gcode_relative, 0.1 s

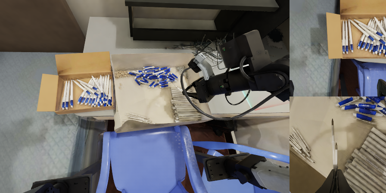R 291 -152 148, 18 50 -85, 47 -80 -38, 3. L 277 384 296, 45 0 -89, 2 -100 1, 98. Camera 153 35 530, 33 -8 -94, -11 -99 5

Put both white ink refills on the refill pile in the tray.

T1 G91 G1 X-3.4 Y12.3 Z-5.0 A0.7 B0.6 C2.6 S0.0
T2 G91 G1 X0.0 Y0.0 Z0.0 A0.0 B0.0 C0.0 S98.2
